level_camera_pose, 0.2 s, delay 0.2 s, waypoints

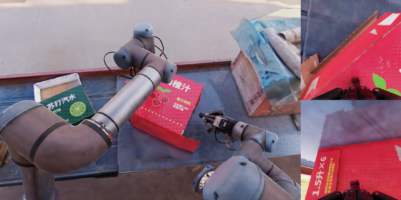R 251 864 390, -65 49 58, -66 2 -75, 2. L 2 807 506, 10 96 -26, 94 0 35, 1. Camera 995, 0 87 48, 100 0 0
R563716348435549558434502425002 L501702376510596474594500535001

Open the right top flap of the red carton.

R563718350434544561432501426002 L500702376510596474594500535000
